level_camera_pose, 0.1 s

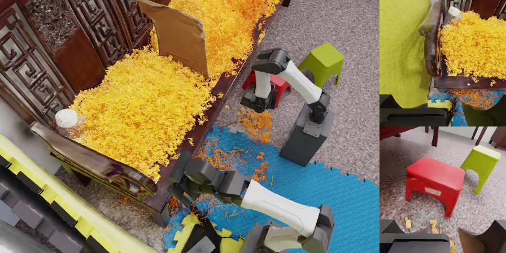R 405 1440 997, 40 47 78, 92 -18 -36, 65. L -23 1022 366, -67 66 33, 44 0 90, 73. Camera 1592, 0 86 50, 100 0 0
R601860499540547578592482464065 L494756342433566533544500590073

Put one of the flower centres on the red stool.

R591851494519559578598485487066
